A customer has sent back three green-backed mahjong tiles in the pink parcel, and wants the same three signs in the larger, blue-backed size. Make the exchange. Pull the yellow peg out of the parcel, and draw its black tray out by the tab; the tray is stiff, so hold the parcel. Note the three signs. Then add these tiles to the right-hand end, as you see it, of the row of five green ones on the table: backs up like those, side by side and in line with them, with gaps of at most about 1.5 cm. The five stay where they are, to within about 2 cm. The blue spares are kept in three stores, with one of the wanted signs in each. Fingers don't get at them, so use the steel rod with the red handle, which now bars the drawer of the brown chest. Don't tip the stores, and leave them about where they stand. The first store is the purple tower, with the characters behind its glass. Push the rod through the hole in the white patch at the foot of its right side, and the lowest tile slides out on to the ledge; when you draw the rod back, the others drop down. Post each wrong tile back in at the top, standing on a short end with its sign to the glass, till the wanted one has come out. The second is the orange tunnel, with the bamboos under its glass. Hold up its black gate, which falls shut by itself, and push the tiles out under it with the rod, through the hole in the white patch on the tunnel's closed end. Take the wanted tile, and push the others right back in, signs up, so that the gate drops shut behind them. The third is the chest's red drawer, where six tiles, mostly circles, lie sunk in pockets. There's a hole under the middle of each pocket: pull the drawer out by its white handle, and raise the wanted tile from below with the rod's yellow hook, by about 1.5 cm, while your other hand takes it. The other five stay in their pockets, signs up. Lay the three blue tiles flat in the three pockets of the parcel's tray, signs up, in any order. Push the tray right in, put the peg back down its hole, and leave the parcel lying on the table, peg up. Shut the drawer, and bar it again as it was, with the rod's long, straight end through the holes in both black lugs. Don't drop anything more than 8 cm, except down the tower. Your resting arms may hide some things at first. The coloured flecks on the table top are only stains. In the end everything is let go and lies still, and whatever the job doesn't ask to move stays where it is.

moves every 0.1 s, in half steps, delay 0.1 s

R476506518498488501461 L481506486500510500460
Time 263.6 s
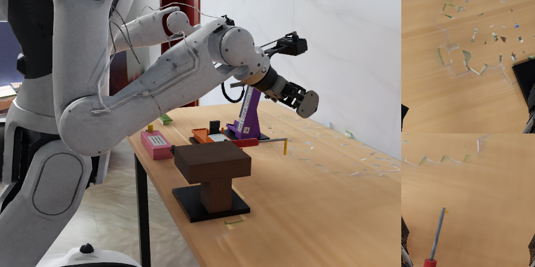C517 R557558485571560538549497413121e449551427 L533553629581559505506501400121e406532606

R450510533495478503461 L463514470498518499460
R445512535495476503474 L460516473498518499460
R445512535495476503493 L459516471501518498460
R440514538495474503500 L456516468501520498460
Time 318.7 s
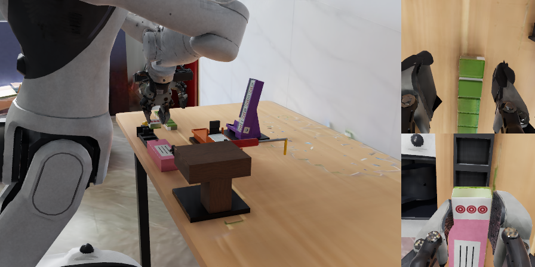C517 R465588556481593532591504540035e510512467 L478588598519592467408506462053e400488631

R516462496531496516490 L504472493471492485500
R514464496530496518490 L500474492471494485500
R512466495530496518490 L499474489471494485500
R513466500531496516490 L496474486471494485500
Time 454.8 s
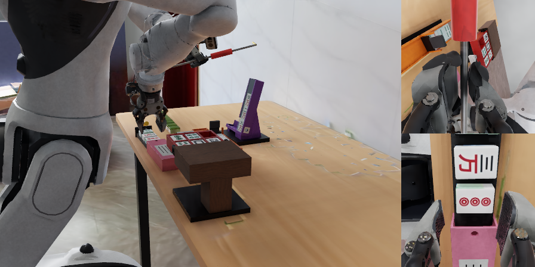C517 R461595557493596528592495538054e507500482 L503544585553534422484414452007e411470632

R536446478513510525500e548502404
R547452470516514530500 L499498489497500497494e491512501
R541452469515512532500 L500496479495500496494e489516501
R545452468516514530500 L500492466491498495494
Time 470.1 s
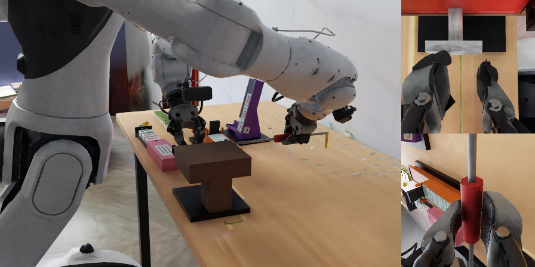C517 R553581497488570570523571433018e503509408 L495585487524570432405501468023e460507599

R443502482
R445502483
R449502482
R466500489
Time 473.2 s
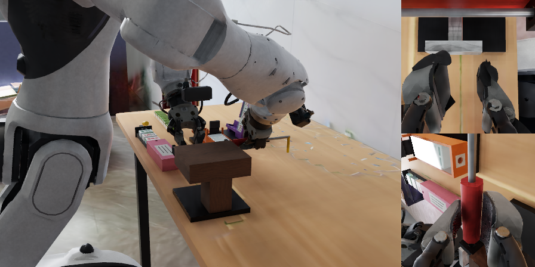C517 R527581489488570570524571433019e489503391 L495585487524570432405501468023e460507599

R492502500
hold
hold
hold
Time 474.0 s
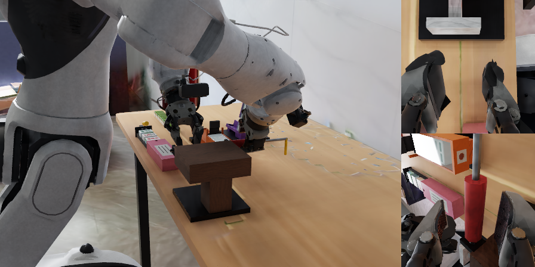C517 R525581488486570570523571434055e488502390 L493584494524570432405501468034e457505605

R519444479499502498521 L473496561506498502500
R503436505501502496509 L472500563507498504500e476466537
R479442533504496495500 L474500559508500502500e477466533
R470454543502492492500 L475502559508498502500
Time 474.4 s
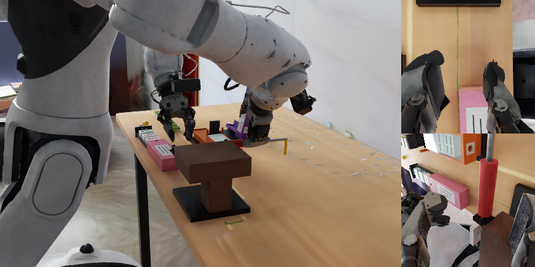C517 R527572485487570570523571433082e486498387 L488584504523572434405501468035e452500612

R475470534502492494500 L482502538
R477488526504484489500 L481504540506500502500
R471502527504476480500 L477502554508500502500
R461508532505472478500 L472502563507498504500
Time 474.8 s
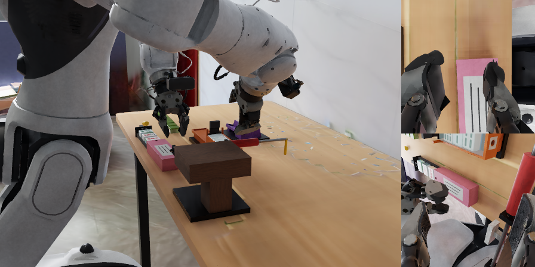C517 R521566492486570570534570437082e487497387 L483584516522575438405501467035e446495619

R458512529505472478500 L472502563508498502500
R456514526505470478500 L472504563508498502500e465466525
R456512526502470480500 L472502563507498504500e466466523
R458512527504472480500 L474502563510498503500
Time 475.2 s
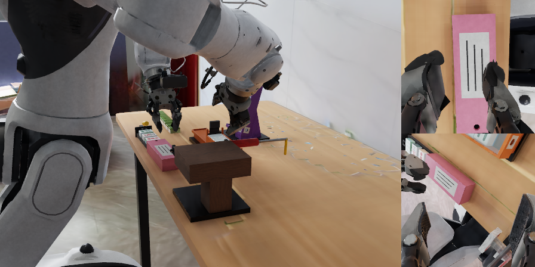C517 R513569497483571568558563449082e488499389 L477585528521579442406501467035e438489625

R458512529505470478500 L474502563508498502500
R458514527504470480500 L472502563507500504500
R458512529504470480500 L474502563508498502500
R458512527505472478500 L474502563508498502500
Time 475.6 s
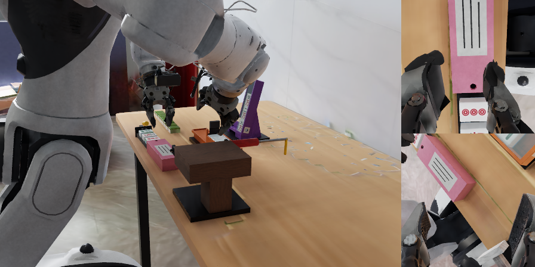C517 R505571502480572566577554465082e490502391 L472585541520582447406501466035e429484629

R456512528505470478500e504526514 L472504563507498504500
R456512526504470480500e504530516 L474502563508498502500
R458510529504472480500 L474502563508498502500
R458512527505472478500 L474502563508496502500
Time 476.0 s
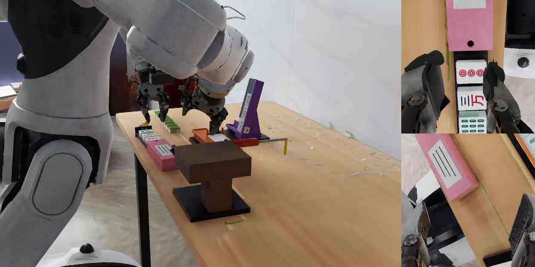C517 R498574507478574564589543482082e491506393 L467586552518585451406501466035e419480632

R456512528505470478500 L474502563508496502500
R456512526504470480500 L473502561508498502500e446484500
R456510526504470480500 L475502561508498502500e446486498
R458512527505470478500 L476502564508498502500
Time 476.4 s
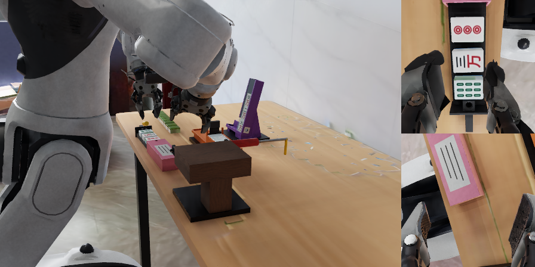C517 R489577512477576561597526505082e493511398 L460586566517588456406501465035e405477632

R458512529505470478500 L478502566510496503500
R458512527504470480500 L476502566510496503500
R458512527504470480500 L476502566508498502500
R468518524503476482500 L479504563506496502500
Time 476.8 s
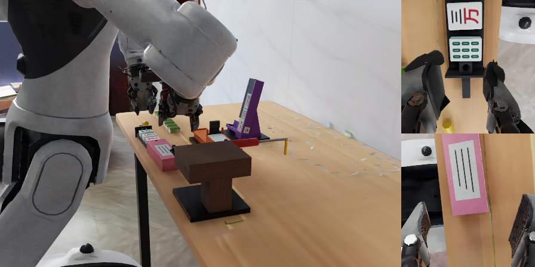C517 R481580518476578558596510526082e495515403 L454587579515591462406500465035e393477631

R471524518502480486500 L480506557508496502500
R484518510500490492500 L489504534
R491526503501496498500 L498510520
R497536503501496498500 L499516518
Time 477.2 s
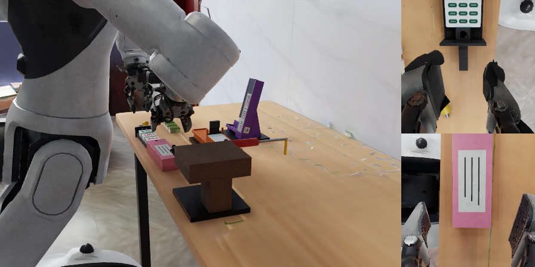C517 R477583521476579557593501537082e496519408 L451588588514593465407500464035e386477629

R496538501 L493518517
R498530501e490518505 L493518508
R498524499e489516503 L497516503
R499520502 L498514501
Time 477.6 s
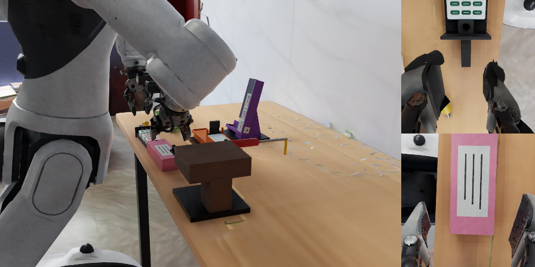C517 R476590521476579556592501539082e495521409 L450591590515593465407501463035e387477630

R501516502 L498512501
R502516501 L498512501
R500516500 L499510502
R500516500 L499510502
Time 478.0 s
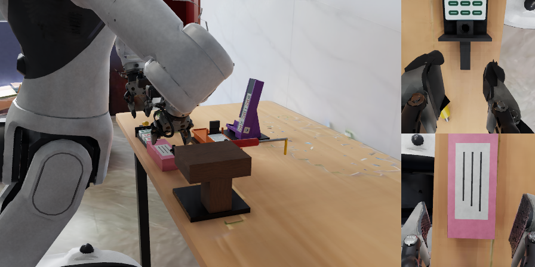C517 R477593521476579557592500538082e494522409 L450593590514593465407501464035e390477630

R500514500 L498508501
R500508500 L498506501
R498504499 L499504502
hold
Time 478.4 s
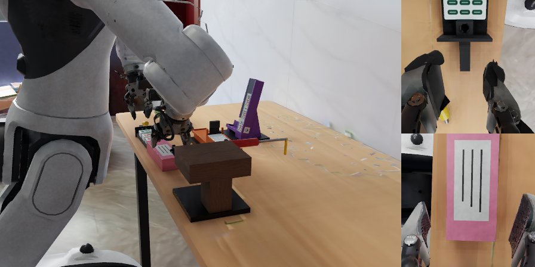C517 R477594521476579557592501538082e494523409 L450594590514593465407501464035e391477631

hold
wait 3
R500514500 L500512500502500501494
R502526501 L500524500502500501494
R501530498501498498500 L496528501
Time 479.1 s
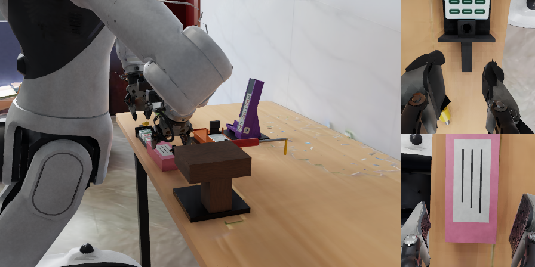C517 R477596521476579557592500538082e494523410 L451596590515593466407501463032e393477631

R498526499 L496524501
R498522499 L496520501
R498512499 L498510499
R501510498 L498510501
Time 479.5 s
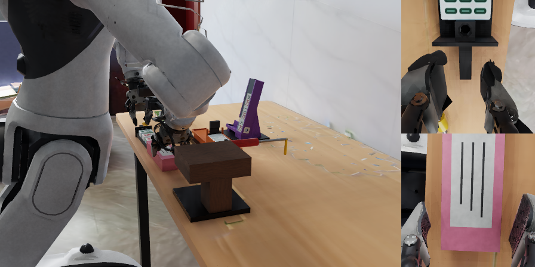C517 R476601521476579557592499539082e493525411 L450600590514593466407501463030e399478632

R500512500 L500512500
R500514500 L498514501
R500514500 L498512499
R500512500 L498510501
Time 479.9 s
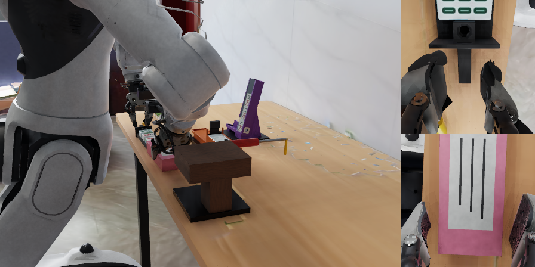C517 R477603521476579557592499539082e493526411 L450602590514593466407501463030e401478632

R500506500 L500506500
hold
hold
hold
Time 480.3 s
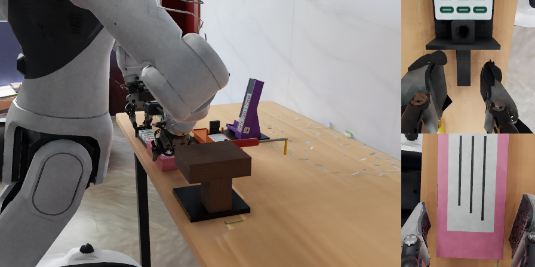C517 R477604521476579557592499539082e493526412 L450603590514593466407501464030e403478632

hold
R500500500498500499460 L500500500500500500470
R500500500498500499460 L500500500500500500470
R500500500500500500460 L500500500501500498483
R500498500502500501460 L500500500500500500488
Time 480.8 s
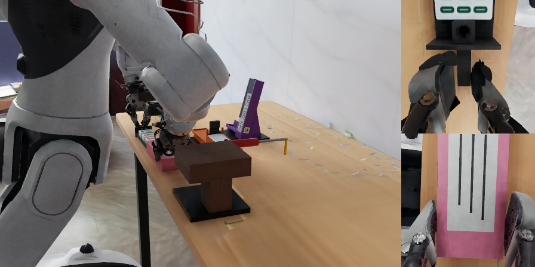C517 R476604521477579556592499539065e493526412 L450603590514593466407501464012e403479632

R500498500500500500460 L500500500500500500488
R499500502500502500460 L500500500500500500488
R500496500 L500496500
R500492500 L500492500
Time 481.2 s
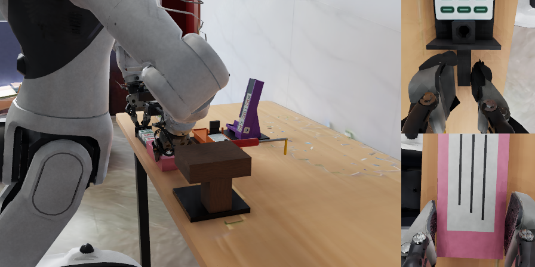C517 R476604521477579556592499539065e493526412 L450603590514593466407501463012e403479632

R500488506 L501488496
R498486512 L505488491
R496488526 L510492482
R493490538 L512494474
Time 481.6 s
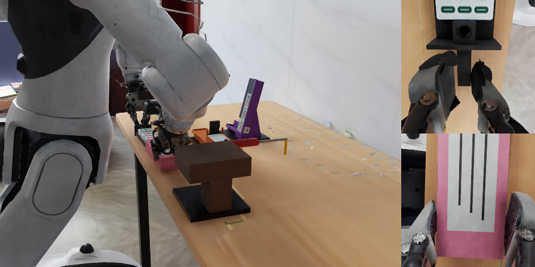C517 R475604522477580555592500539065e493527412 L450602590514593467407501463012e401478632

R490492541 L513496471
R490492541 L511496470
R488492540 L510496467
R488492540 L510496467
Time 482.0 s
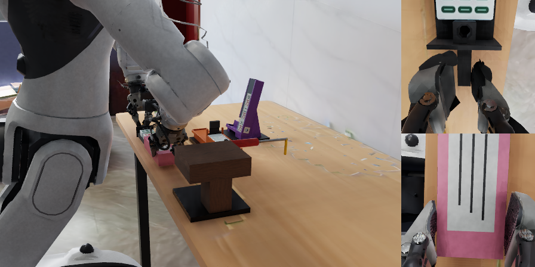C517 R474603527477580556592499539064e494529417 L452602586514593467407501463013e404478632

R486492538 L509496469
R486494538 L509496469
R486494538 L509498469
R487494536 L509498471
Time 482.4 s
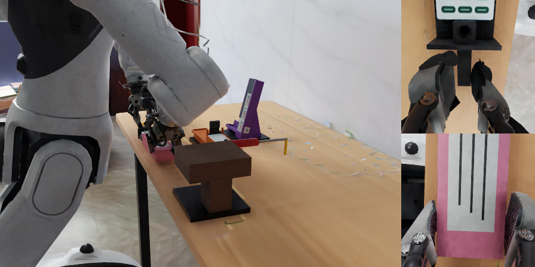C517 R471603535477580556592499539064e494532424 L454602581514593467407501463013e408479632

R490494526 L505496478
R491494522 L503498482
R494496521 L503498482
R495496517 L503498484
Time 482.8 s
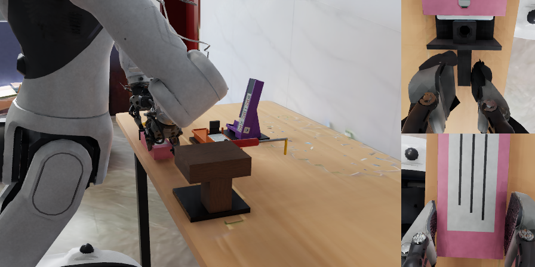C517 R469603539477580556592499539064e494534428 L455602578514593467407501463013e411480632

R495496515 L502498486
R495496515 L505500485
R496496513 L504500487
R497500510e491508503 L500504492
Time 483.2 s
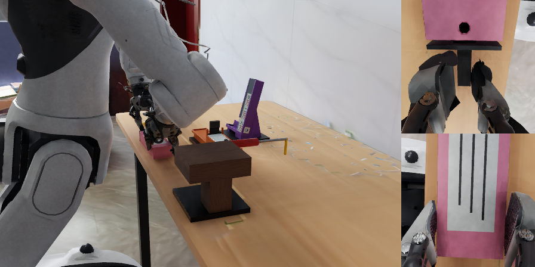C517 R469603541477580556592499539064e494535430 L456602576514593467407501463013e413480632

R498506506e489510503 L500508494
R500502506 L502504494
R500496506 L502500494
R500500500 L500500500500500500490
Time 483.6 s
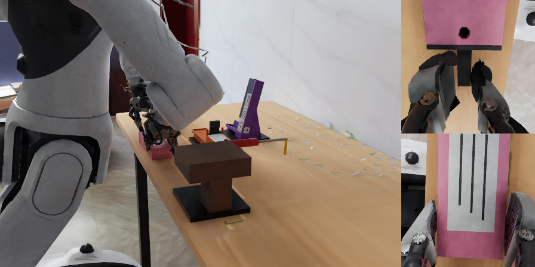C517 R468605542477579556592499539064e492536430 L455603576514593467407501463013e413481632

L500500500
L501492498
L501490498
L503492497e496498501
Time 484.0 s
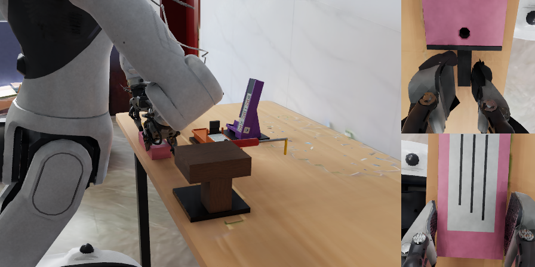C517 R467604542477579557592499539064e492536430 L455603577514594467407501463013e413481632

R502502499 L503496497
L503498497
L501498496500500500524
L501498498500500500524
L502498499500500500519
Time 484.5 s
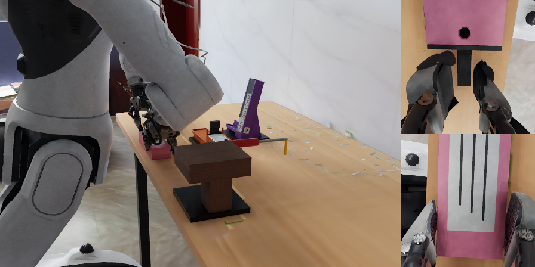C517 R467604542477579557592499539064e492536430 L455602577514594467407500463024e413480632

hold
hold
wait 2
L495462517
L489426534504500501500
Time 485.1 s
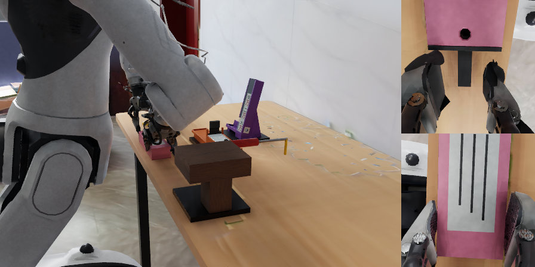C517 R467604542477579557592499539064e492536430 L455601577513594467407500463035e411480632

L497440549517494505500
L504466554527492508500
L504480556532494512500
L503484557532494512500
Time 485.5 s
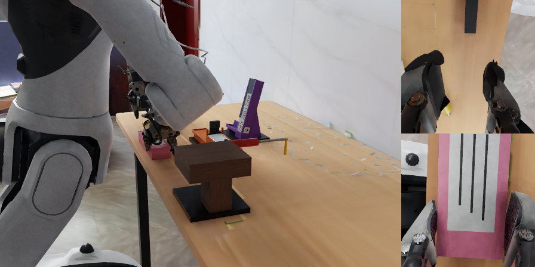C517 R467604542477579557592499539064e492536430 L453592588507598482409499460035e401476632

L503492557532494512500
L500502561533494514500
L499512558529496513500
L500518548522496509500
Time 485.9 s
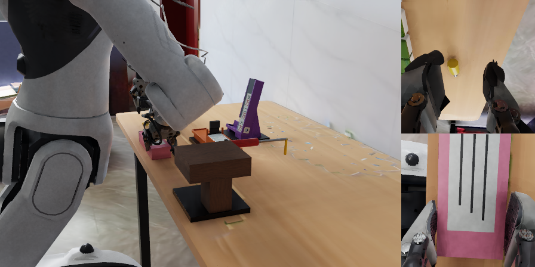C517 R467604542477579557592499539064e492536430 L453591600497600506411500455035e408475632

L496518539519496508500
L495514530513496506500
L496516520509498505500
L497516516507498504500e528502496
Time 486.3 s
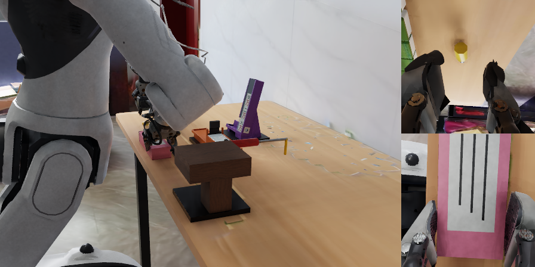C517 R467604542477579557592499539064e492536430 L452594607492598517412501453035e415475632

L498516512
L496514511503500503500
L497512510506500502500
L495514509506498502500
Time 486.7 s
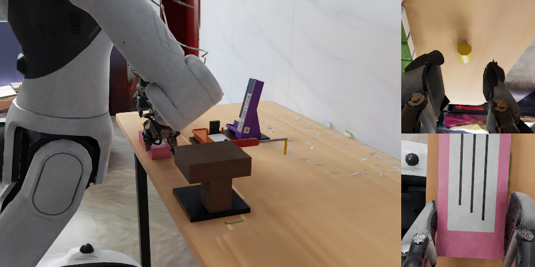C517 R467604542477579557592499539064e492536430 L452597610490597520412501452035e419476632

L495514509505498504500
L498508508
L501502504
hold
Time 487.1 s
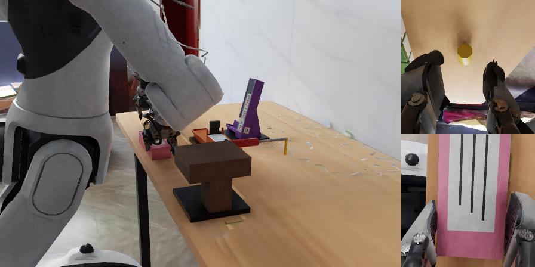C517 R467604542477579557592499539064e492536430 L452599611489597523412501452035e422477631

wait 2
L499514502500500500493
L499522502500502500493
L498524501500502500495
L498514501
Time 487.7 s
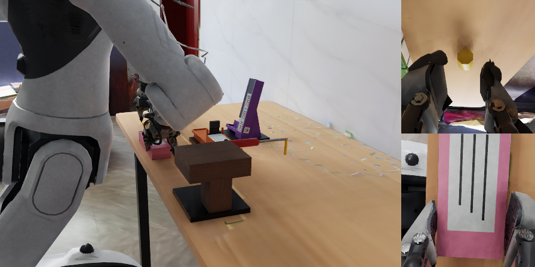C517 R467604542477579557592499539064e492536430 L452602611489597523412501452029e424478631

L499510502
L502512501
L500516500
L500516500
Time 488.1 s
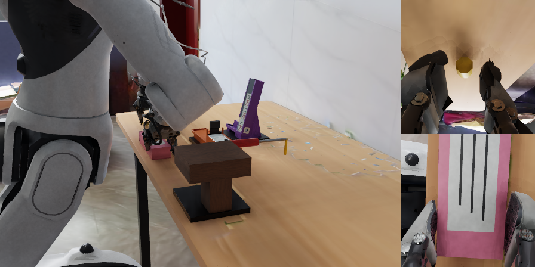C517 R468604542477579557592499539064e492536430 L451604612488597523412501452029e425479630

L499516502500502500500
L502510501
hold
hold
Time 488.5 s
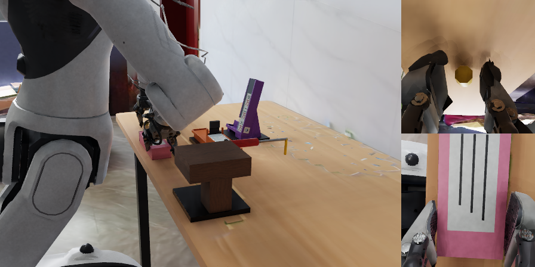C517 R468604542477579557592499539064e492536430 L451607612488597523412501453029e426481630

hold
hold
L500500500499500498471
L500500500501500498471
L498500499500500500484
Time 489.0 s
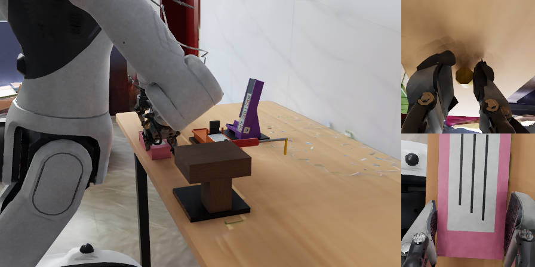C517 R468604542477579557592499539064e492536430 L452607612490597523412502453016e426481630

L498500499499502502485
L498500499499500502485
hold
L498472499
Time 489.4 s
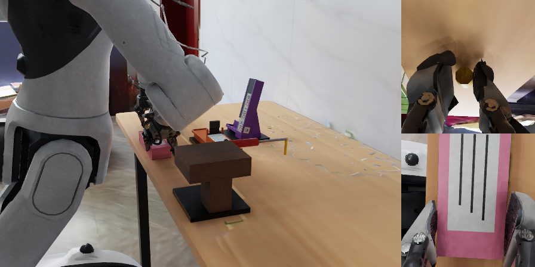C517 R468604542477579557592499539064e492536430 L452607612489597523412501453016e426480630

L498444499
L503440490493500496490
L505448483488502492490
L505462470478502489490
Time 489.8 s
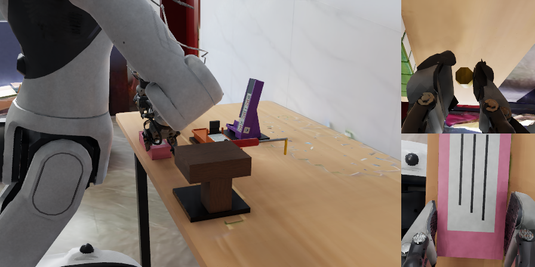C517 R468604542477579557592499539064e492536430 L452599611490597521412501453016e420476632

L507474458471502487490
L507478456469502486490
L507478456467502486490
L507480456467502486490
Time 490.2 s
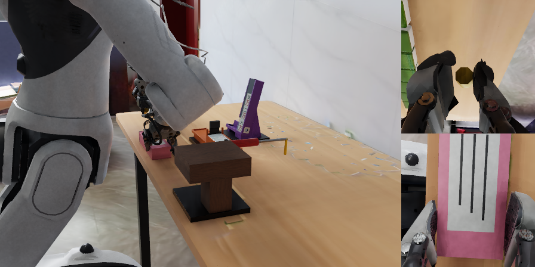C517 R468604542477579557592499539064e492536430 L453592602500600499410500456016e404474632

L507480458467502486490
L505482456467502486490
L507484458469502484490
L507486458469502486490
